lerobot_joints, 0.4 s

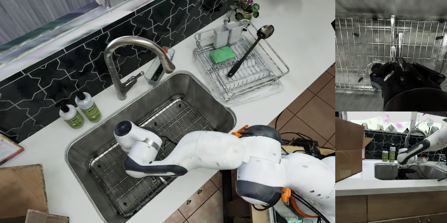R joints -8 52 -6 -77 10 121 26, 686 -135 93, -13 10 -99, 69 72 -2, 16. Camera 549 121 1151, 3 -46 -89, -100 -8 1
{"j1.pos": -7.6, "j2.pos": 52.1, "j3.pos": -6.4, "j4.pos": -76.6, "j5.pos": 10.2, "j6.pos": 120.9, "j7.pos": 25.9, "grip.pos": 18}

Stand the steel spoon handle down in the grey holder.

{"j1.pos": -8.8, "j2.pos": 54.7, "j3.pos": -5.8, "j4.pos": -73.2, "j5.pos": 12.2, "j6.pos": 120.1, "j7.pos": 25.6, "grip.pos": 18}
